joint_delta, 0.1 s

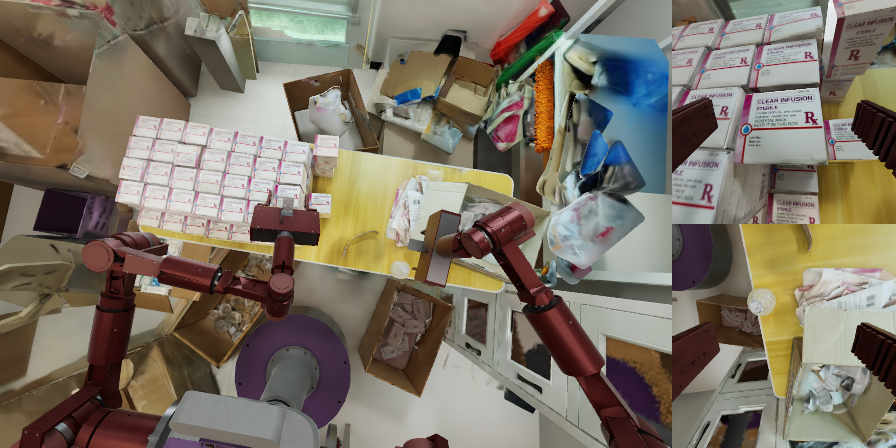R joints 76 60 -29 -78 122 89 -44, 494 -333 258, -1 0 -100, 99 -11 -1, 92. L joints -51 93 4 -91 -54 101 -92, 581 45 244, 73 20 -66, 10 -98 -19, 91. Camera 428 -113 1022, 13 2 -99, 16 -99 0

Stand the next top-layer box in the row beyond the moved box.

R500500500500500500500499 L503524528523495509519501
